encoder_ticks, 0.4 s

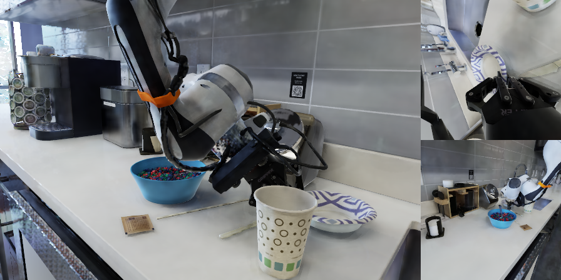R joints -39 21 11 -123 -96 145 38, 538 -358 21, 21 -70 -68, -20 65 -73, 14. Camera -12 -436 283, 86 45 -23, 47 -88 3
1610,2289,2176,651,953,3702,2480,14

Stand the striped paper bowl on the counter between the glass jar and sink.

1610,2289,2176,652,953,3702,2481,22
